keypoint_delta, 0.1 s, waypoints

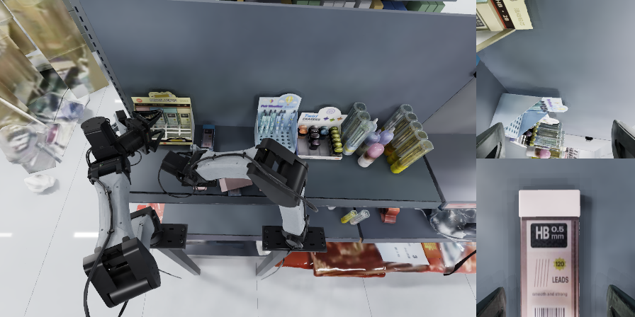R -112 805 386, -4 90 42, 100 3 1, 70. L -222 598 465, 55 22 81, 12 -98 18, 75. Camera 844, 2 87 50, 100 -3 0

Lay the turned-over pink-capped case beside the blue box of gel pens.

R490518510504504499513498496 L501500500499496501498505499
